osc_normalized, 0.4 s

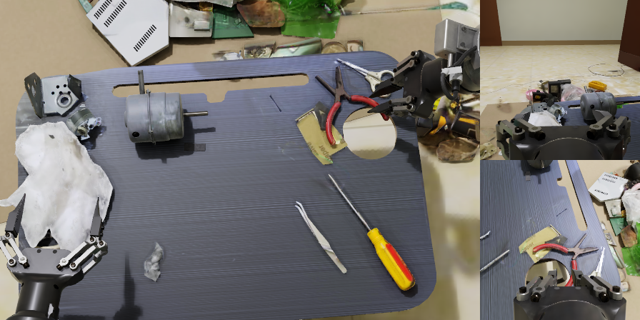R 535 -231 48, 9 48 -87, 98 -21 -1, 22. L 412 213 114, 94 -14 -30, -14 -99 3, 97. Camera 161 -4 1137, 27 -2 -96, -8 -100 0

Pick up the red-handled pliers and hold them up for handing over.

[0.070, -0.034, -0.011, 0.008, -0.015, 0.068, 0.54, 0.000, 0.000, 0.000, 0.000, 0.000, 0.000, -1.00]
